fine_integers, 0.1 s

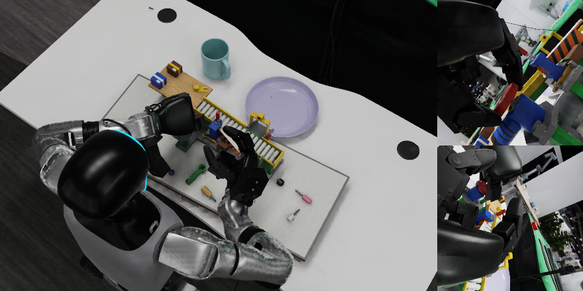R 283 -14 247, 12 86 49, 99 -13 -2, 52, tips -12 52 133, -11 115 131, -48 45 62. L 331 119 162, 63 38 -68, -50 87 2, 39, tips 5 -64 132, 5 -109 131, -40 -46 63. Camera -286 -384 1383, 42 27 -86, 55 -84 0
28325,-1421,24684,-9033,-7672,-15155,5205,-1168,5168,13288,-1108,11492,13081,-4768,4532,6247,33094,11872,16243,-5943,22550,2907,3918,457,-6388,13233,459,-10883,13147,-3996,-4614,6302

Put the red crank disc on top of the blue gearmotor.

28320,-1417,24686,-9050,-7673,-15153,5684,-1161,5217,13286,-1087,11407,13074,-4768,4533,6244,33019,11942,15944,-5935,22632,2966,0,457,-6386,13233,443,-10944,13159,-3996,-4614,6299
